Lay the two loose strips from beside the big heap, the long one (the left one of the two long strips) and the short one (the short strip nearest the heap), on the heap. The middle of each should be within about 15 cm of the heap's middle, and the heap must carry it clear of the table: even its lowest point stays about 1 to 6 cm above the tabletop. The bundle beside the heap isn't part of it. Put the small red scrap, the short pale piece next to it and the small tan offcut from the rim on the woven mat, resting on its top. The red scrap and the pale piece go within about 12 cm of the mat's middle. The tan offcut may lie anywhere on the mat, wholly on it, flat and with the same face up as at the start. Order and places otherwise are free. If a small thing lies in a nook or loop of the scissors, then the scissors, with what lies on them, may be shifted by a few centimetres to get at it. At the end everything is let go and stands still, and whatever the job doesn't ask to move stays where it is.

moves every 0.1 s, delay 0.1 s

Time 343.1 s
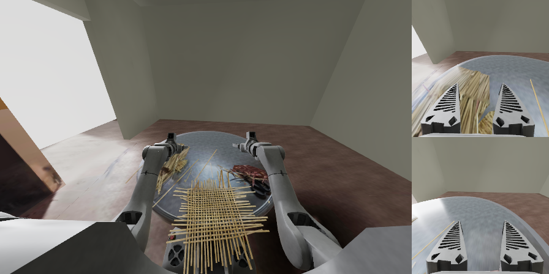C527 R571619440501544590600499499119e557598284 L452623440501546589600499500119e441599284 E500527

hold
hold
hold
hold
L505505486500502500460
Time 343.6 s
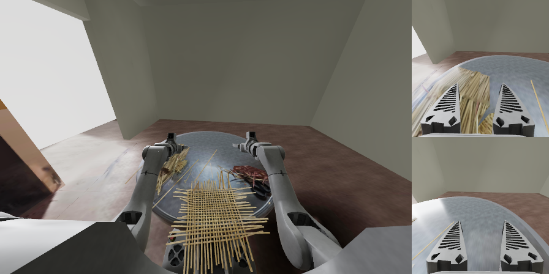C527 R570615442502544590600499499119e556594287 L452619442501546589600499499119e440595285 E500527

L509509473501503500460
L511514467500504500460
L514515466500504500466
L515514466501504500474
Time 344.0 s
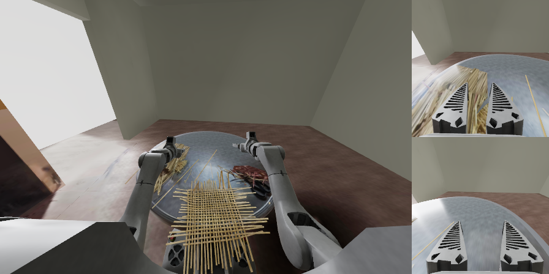C527 R570615442502544590600499499119e556594287 L454622433504545589600500496056e439598277 E500527

L515514467501504500495
L514515466500505500500
L515514465500505499500
L514513467501504499500
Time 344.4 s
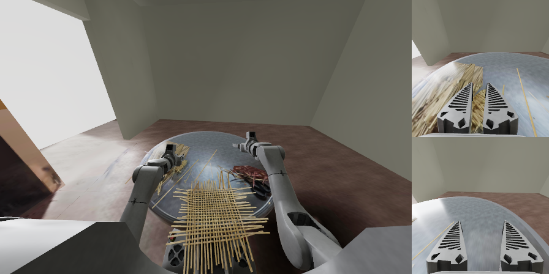C527 R570615442502544590600499499119e556594287 L458626420508544590600500491039e438602264 E500527

L515514466501504500500
L516515464500505500500
L514514466500504500500
L514513466501504499500
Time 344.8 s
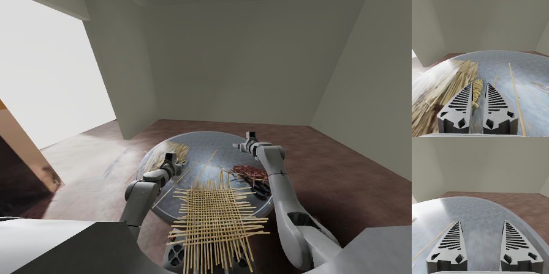C527 R570615442502544590600499499119e556594287 L463631406513542590599500486039e436603248 E500527

L515513466501504499500
L514513468500504500500
L511509479500503500500
L508507483500503500500
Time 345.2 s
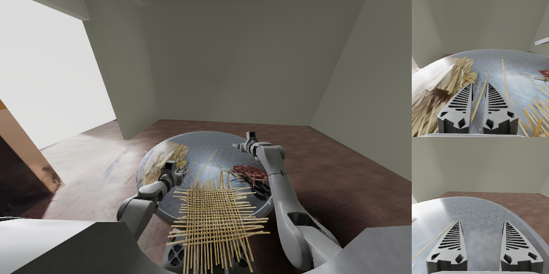C527 R570615442502544590600499499119e556594287 L466634396516541590598500482039e435602238 E500527

L508506484
L508506484
L507505486500502500500
L505503489
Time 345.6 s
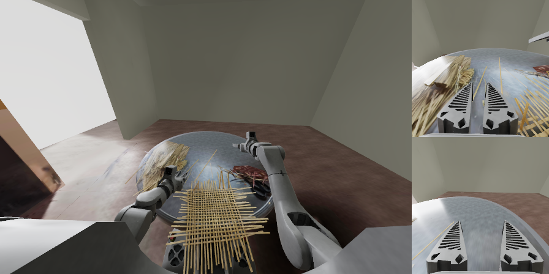C527 R570615442502544590600499499119e556594287 L469637390519541589598500479039e434600232 E500527

L504503491
L504502493500501500500
L504502493
L504502493501502500500
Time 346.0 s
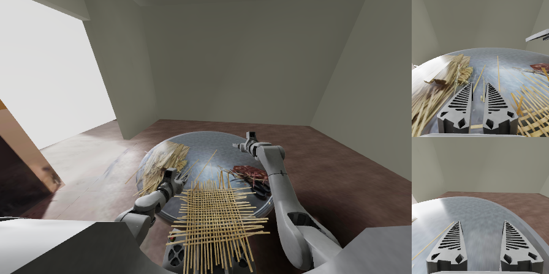C527 R570615442502544590600499499119e556594287 L469638387520541589598500478039e433599229 E500527

L505502493
L503503494
L502502497
L502500499
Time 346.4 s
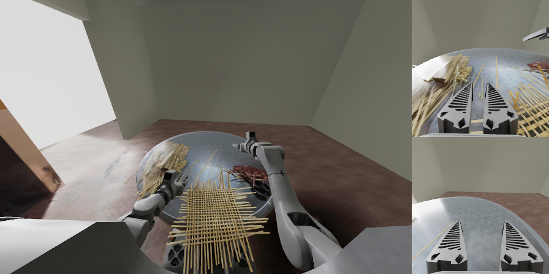C527 R570615442502544590600499499119e556594287 L470638386521540589597500477039e433599227 E500527

hold
hold
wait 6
L503505509500501500495
L505509518500501500495
